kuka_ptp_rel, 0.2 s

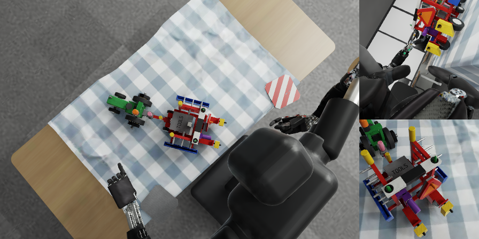R joints -34 -89 104 -118 -110 -41 27, 87 -214 76, 49 85 18, 42 -4 -91, 25, tips 17 27 145, -1 76 139, -2 40 81, -17 39 79, -33 39 78. L joints -17 70 -13 -104 -38 11 13, 383 325 143, 64 -29 -71, 56 -45 69, 41, tips 6 21 147, 21 84 138, 14 40 79, 28 40 75, 44 41 72. Camera 292 112 1104, 7 -7 -99, -70 -72 0

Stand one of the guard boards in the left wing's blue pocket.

R: PTP_REL {A1 0.74, A2 -0.01, A3 0.10, A4 1.35, A5 -1.90, A6 1.22, A7 2.55}
R: GRIP(31.6)
L: GRIP(46.8)
